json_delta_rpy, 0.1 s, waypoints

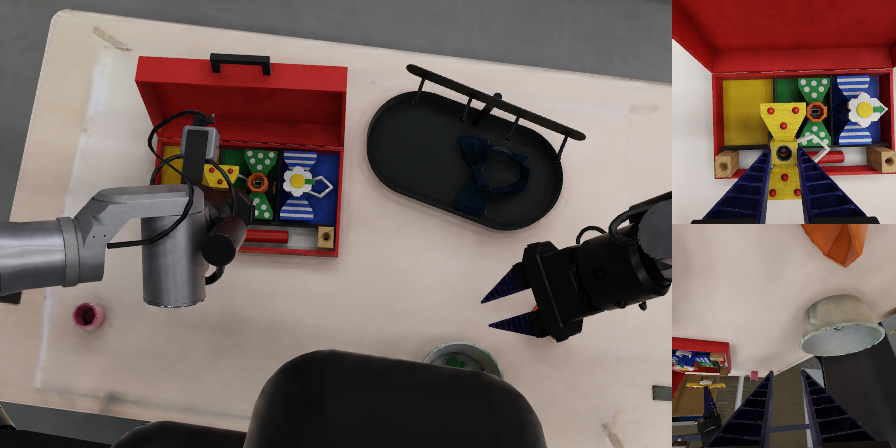R 253 -183 116, -25 58 -78, -91 -42 -2, 31. L 357 204 99, 41 2 -91, 8 -100 1, 28. Camera 137 10 1222, 18 2 -98, 14 -99 0

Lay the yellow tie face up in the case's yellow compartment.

{"right": {"position": {"x": 0.4, "y": -1.0, "z": 0.0}, "rotation": {"roll": -0.2, "pitch": 0.3, "yaw": 0.0}, "grip": 0.29}, "left": {"position": {"x": 13.9, "y": 31.0, "z": -7.1}, "rotation": {"roll": 0.7, "pitch": 1.1, "yaw": 1.2}, "grip": 0.00}}
